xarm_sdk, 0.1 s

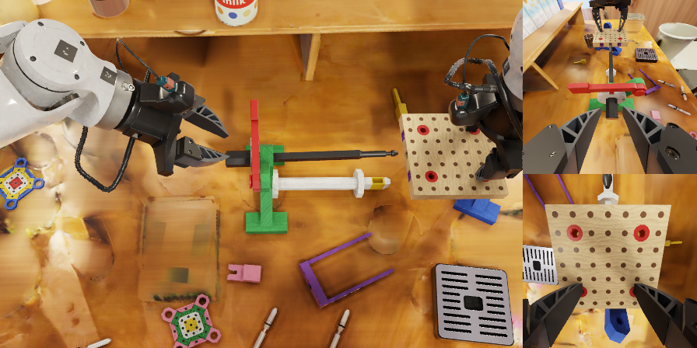R 416 -306 141, -1 0 -100, 100 -2 -1, 72. L 423 88 173, -1 -72 -70, -100 1 -1, 44. Camera 94 39 784, 42 -1 -91, -4 -100 0
right.set_servo_cartesian([415.8, -306.3, 141.5, -179.4, 0.3, 88.7])
right.set_gripper_position(683)
left.set_servo_cartesian([422.9, 87.6, 172.8, -179.4, -45.8, -91.2])
left.set_gripper_position(414)

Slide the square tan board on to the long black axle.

right.set_servo_cartesian([415.8, -306.2, 141.5, -179.4, 0.3, 88.7])
right.set_gripper_position(303)
left.set_servo_cartesian([423.3, 92.5, 167.6, -179.4, -45.7, -91.0])
left.set_gripper_position(406)
